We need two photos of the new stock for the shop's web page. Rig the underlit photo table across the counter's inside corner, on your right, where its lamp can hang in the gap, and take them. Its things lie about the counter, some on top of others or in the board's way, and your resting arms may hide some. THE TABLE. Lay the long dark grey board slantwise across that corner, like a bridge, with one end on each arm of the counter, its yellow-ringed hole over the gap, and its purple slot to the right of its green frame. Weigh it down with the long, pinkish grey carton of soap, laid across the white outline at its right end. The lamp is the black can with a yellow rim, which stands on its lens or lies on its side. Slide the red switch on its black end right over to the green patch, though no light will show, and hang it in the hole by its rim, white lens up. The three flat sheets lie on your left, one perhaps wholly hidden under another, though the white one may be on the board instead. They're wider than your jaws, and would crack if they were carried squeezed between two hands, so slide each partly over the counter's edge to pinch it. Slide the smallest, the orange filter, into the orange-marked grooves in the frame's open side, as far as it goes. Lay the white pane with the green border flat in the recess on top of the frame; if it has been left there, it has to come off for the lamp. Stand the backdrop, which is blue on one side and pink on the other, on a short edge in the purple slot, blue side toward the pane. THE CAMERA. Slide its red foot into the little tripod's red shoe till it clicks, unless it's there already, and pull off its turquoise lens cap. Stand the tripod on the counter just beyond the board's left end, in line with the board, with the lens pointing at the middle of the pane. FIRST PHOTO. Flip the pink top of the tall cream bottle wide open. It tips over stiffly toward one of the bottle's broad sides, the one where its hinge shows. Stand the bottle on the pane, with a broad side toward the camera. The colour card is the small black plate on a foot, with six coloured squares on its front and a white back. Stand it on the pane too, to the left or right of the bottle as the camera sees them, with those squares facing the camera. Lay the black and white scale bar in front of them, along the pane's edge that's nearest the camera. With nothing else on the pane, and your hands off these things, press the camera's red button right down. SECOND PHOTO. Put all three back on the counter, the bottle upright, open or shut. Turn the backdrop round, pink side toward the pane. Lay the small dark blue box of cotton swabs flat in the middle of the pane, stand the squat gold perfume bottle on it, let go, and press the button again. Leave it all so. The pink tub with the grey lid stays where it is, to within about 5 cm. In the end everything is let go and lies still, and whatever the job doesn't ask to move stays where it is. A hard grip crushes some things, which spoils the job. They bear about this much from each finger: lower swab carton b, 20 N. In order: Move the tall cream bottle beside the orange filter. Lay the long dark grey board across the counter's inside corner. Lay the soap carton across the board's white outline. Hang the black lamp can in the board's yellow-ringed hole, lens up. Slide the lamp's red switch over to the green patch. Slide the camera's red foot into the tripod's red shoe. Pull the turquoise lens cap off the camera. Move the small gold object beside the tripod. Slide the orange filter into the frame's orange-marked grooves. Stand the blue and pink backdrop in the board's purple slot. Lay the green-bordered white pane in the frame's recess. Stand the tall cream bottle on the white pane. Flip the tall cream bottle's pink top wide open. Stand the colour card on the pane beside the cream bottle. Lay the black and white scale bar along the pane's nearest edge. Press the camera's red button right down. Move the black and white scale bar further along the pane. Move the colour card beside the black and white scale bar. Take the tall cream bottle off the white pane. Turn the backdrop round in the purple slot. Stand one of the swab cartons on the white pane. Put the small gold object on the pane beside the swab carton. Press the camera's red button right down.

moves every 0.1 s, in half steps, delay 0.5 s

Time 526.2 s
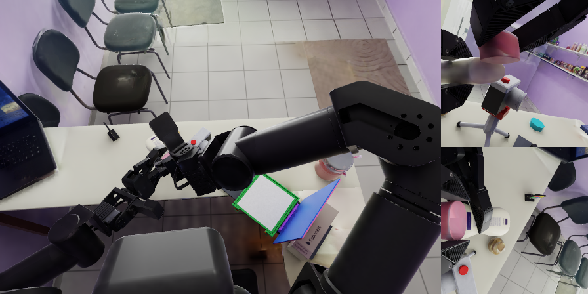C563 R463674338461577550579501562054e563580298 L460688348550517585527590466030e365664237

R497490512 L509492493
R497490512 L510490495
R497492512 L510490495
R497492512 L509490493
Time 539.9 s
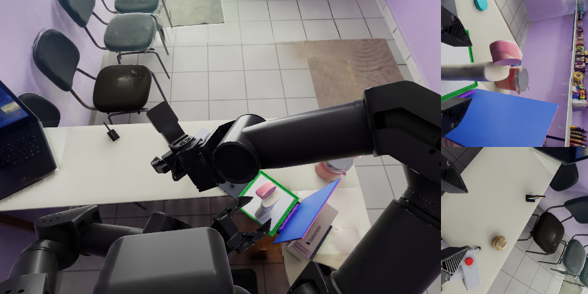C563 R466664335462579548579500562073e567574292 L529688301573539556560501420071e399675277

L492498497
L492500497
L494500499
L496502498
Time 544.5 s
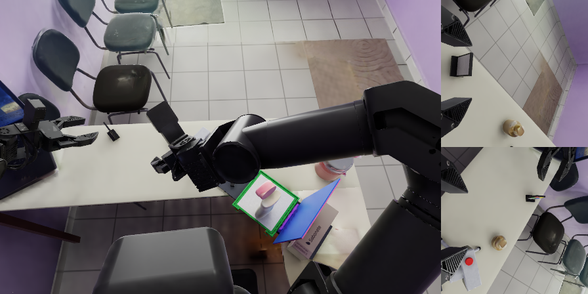C563 R466664335462579548579500562073e567574292 L390697375552563557571505430071e354626257

L500504504500502498500e503502506
L495512508499506492500e508510519
L487520513501510488500e513516533
L479530512499510490500e517520539
L479530508499510494500e519518537
L488518505502508496500e514514527
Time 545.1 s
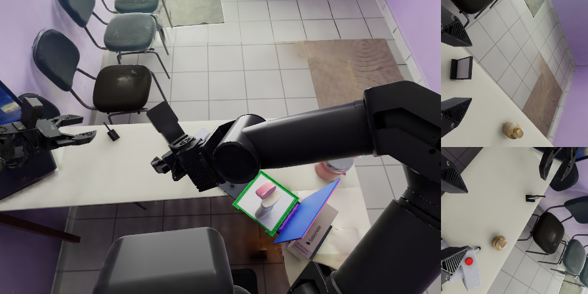C563 R466664335462579548579500562073e567574292 L389696375552563558571505430071e354626258

L494512501e507506511
L500506500
L502502500
L502502500
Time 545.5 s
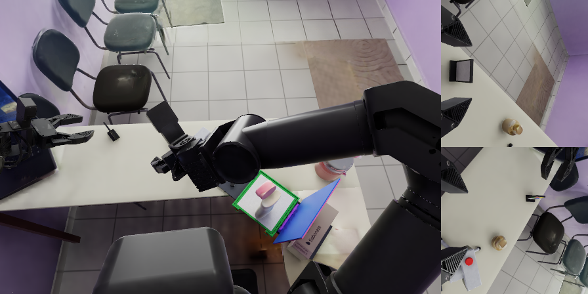C563 R466664335462579548579500562073e567574292 L387699378561558554566501425071e356629263

hold
hold
hold
hold
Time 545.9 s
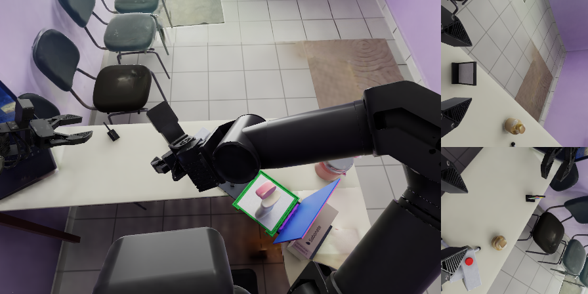C563 R466664335462579548579500562073e567574292 L385701378563558553564500424071e358630266

hold
L502512502
L504524502
L506532501
L504532502
L504532502
L504528500
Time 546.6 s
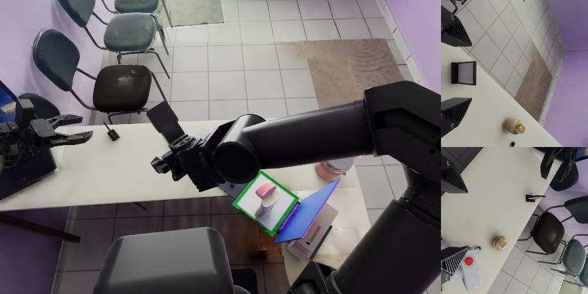C563 R466664335462579548579500562073e567574292 L385701378563557553564500423071e358630266

L510522505
L515518513
L519518514
L519520514
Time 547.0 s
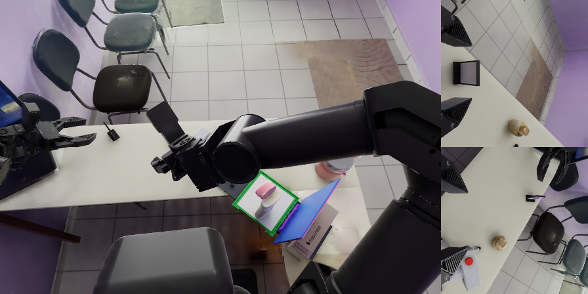C563 R466664335462580548579500562073e567574292 L386706379563557553564500423071e360633268

L517518513
L519516512
L517516515
L517514515
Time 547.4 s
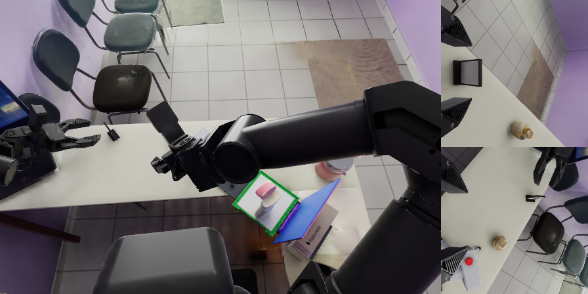C563 R466664335462580548579500562073e567574292 L388711380563557553564500423071e362635271

L513512511
L513510509
L511510509
L513508511
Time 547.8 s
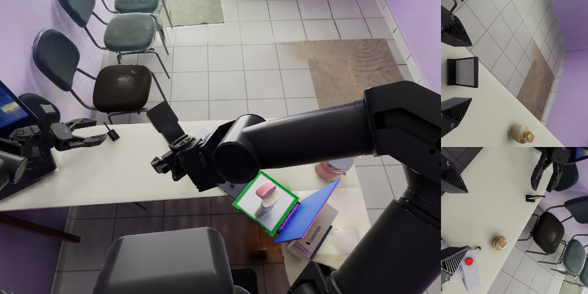C563 R466664335462580548579500562073e567574292 L392714383563558553564500423071e364638274

L511508511
L511506509
L504504504500498500460
L502500502500498500460
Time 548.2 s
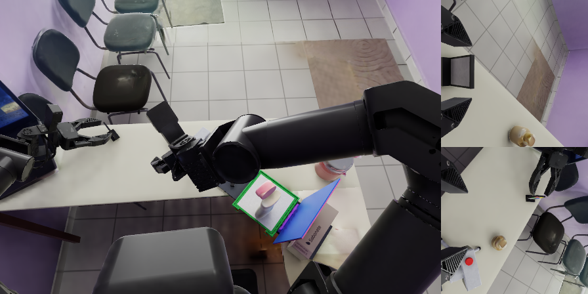C563 R466664335462580548579500562073e567574292 L395717385563558552564500423071e367639277

L500500500500500500460
L496498500500500500460
L496498500500500500460
L498498500500500500460
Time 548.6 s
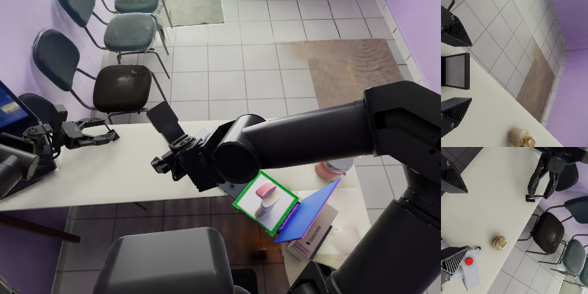C563 R466664335462580548579500562073e567574292 L397719386563558553564500423068e368641278

L498488500
L498476500
L496466502
L496462504
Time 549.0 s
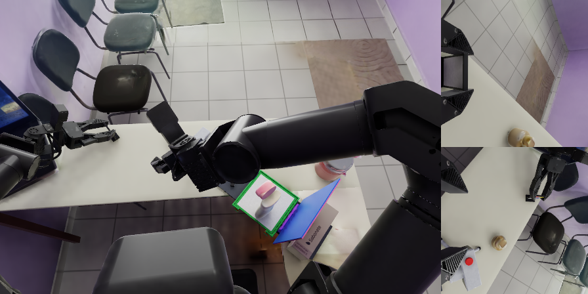C563 R466664335462580548579500562073e567574292 L397719387563558553564500424048e368641278

L498474504
L498486504
L498494502
L498496500
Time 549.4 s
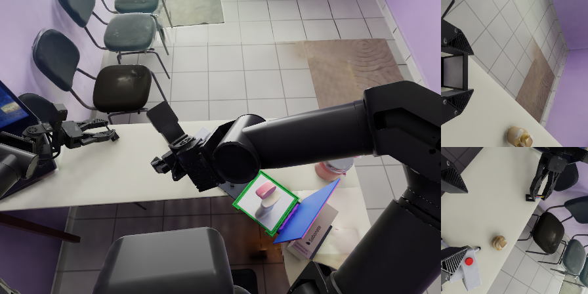C563 R466664335462580548579500562073e567574292 L397717386563558552564499423048e367639278

L498496500
hold
hold
hold
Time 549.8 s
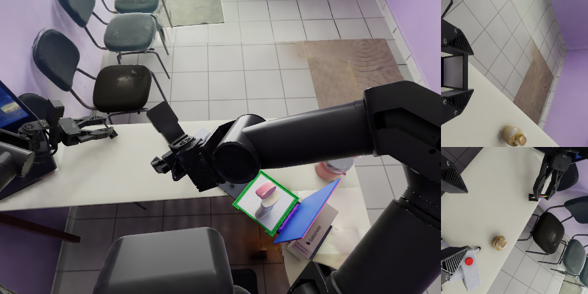C563 R466664335462580548579500562073e567574292 L397713387563558552564500423048e366637277

hold
L508500501e500498500
L530500501e498494500
L560498497502502500490e496488500
L588496491e494482501
L603496479502504500490e494480499
L616496466e492476497
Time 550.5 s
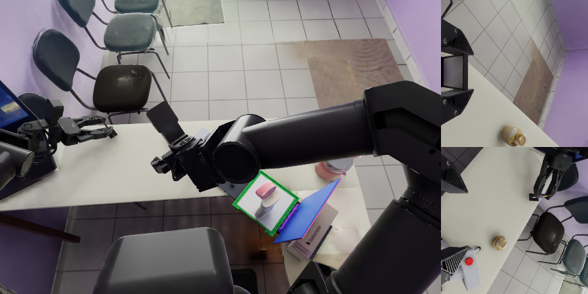C563 R466664335462580548579500562073e567574292 L397712387563557553564500424048e366637276

L618498452e492474497
L613498438e492474495
L604496429e492476495
L590496428498502498490e491478493
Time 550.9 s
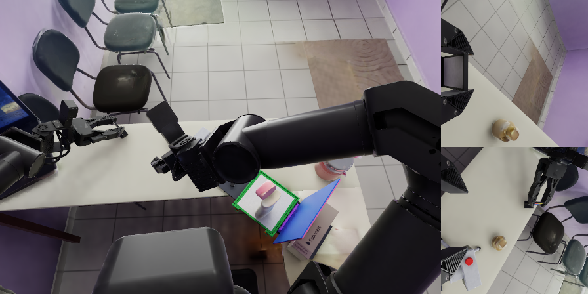C563 R466664335462580548579500562073e567574292 L410713386562557553565501424048e365634276

L572496432496500498490e494482495
L552496445e496486494
L531496465e498492496
L511498487e500496498
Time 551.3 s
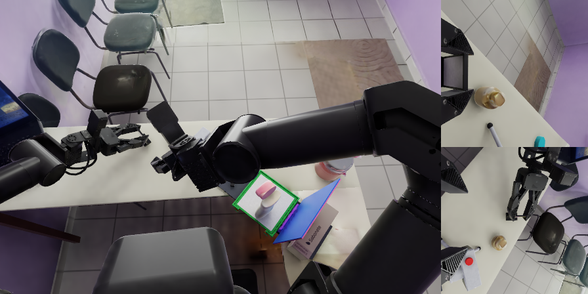C563 R466664335462580548579500562073e567574292 L433713376562557554564502423048e363630276

hold
hold
hold
hold
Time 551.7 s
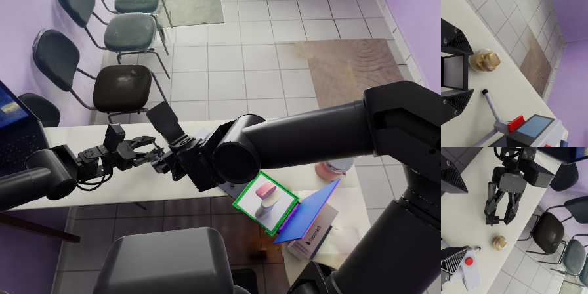C563 R466664335462580548579500562073e567574292 L446712364563557553564500423048e362626274

L500504500
L500510500
L500514500
L504516496
L504514496
L502512498
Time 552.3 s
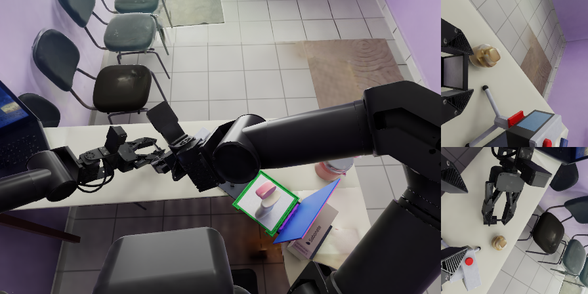C563 R466664335462580548579500562073e567574292 L447712363563557552564500423048e362626274

L502512498
L504512498
L504512498
L502512498
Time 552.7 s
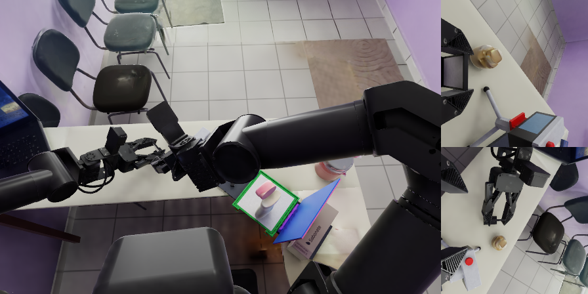C563 R466664335462580548579500562073e567574292 L447714363563557553565500424048e362627275

L502510498
L502512496
L504512498
L504512498
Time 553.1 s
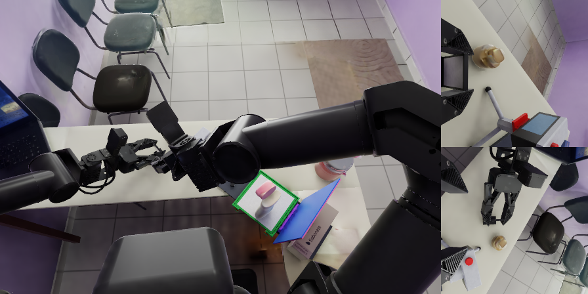C563 R466664335462580548579500562073e567574292 L447715363563557553565500424048e363628275

L504510498
L502510498
L502508498
L502506496
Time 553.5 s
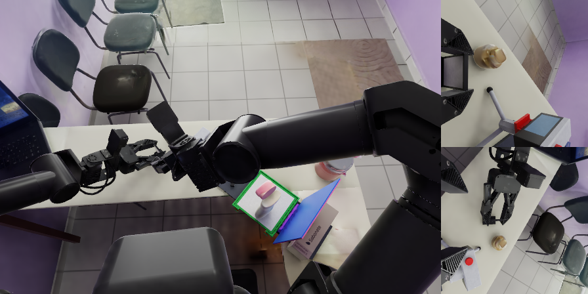C563 R466664335462580548579500562073e567574292 L447717363563557553565500424048e363628276

L504502496
L504502498
L502502498
hold
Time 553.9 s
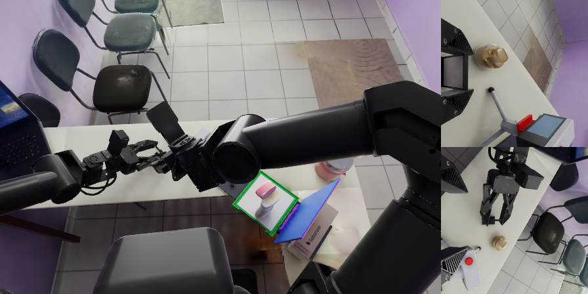C563 R466664335462580548579500562073e567574292 L447718363563557553565500424048e364629276

hold
hold
L502502498498500500525
L502502500498500500525
L502500500500500500522
L500500500500500500510
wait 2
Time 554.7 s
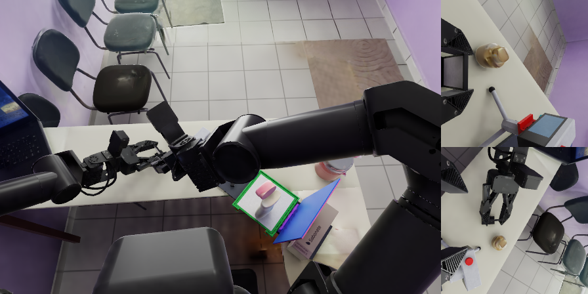C563 R466664335462580548579500562073e567574292 L447719363563557553564500424048e364629276

hold
hold
L492492495
L485486487
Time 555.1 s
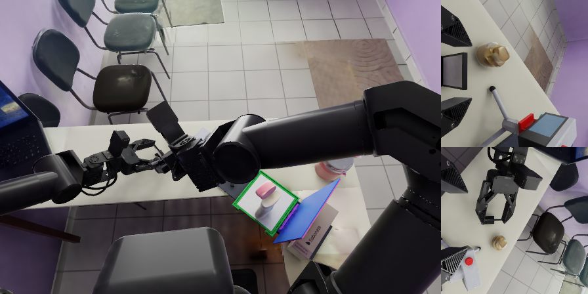C563 R466664335462580548579500562073e567574292 L447719363563558552564500423071e364629276

L479482486
L479482486
L481482490
L481482490
L481482488
L479482486
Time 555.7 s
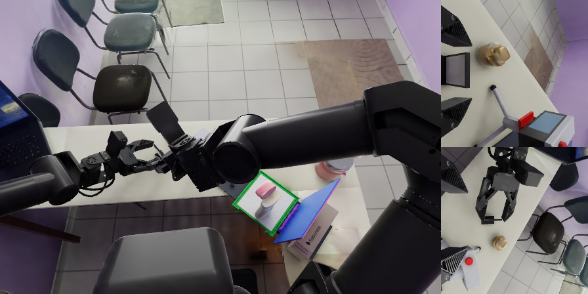C563 R466664335462580548579500562073e567574292 L445717361563558552564499423071e362628274

L479482486
L481484490
L490490495
L496496498
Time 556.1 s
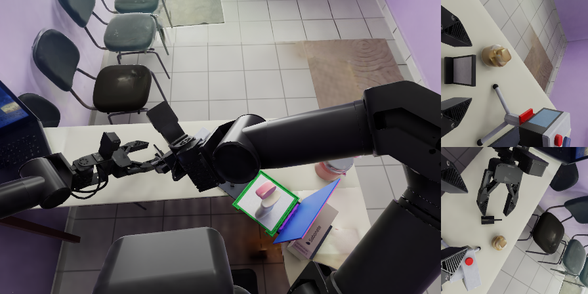C563 R466664335462580548579500562073e567574292 L442714358563558552564499423071e359626270

hold
hold
hold
L490490499e495496490
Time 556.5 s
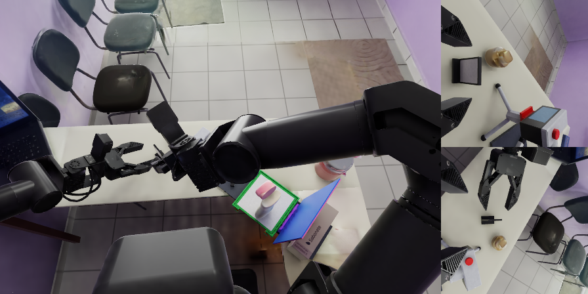C563 R466664335462580548579500562073e567574292 L439711356563558552564499423071e357625265

L470464497500500502500e485486465
L443428495500500504500e474480434
L429396490e470482406
L426378482506498501500e475494390
L435380471506496499500e482512385
L449394464506496496500e493524396
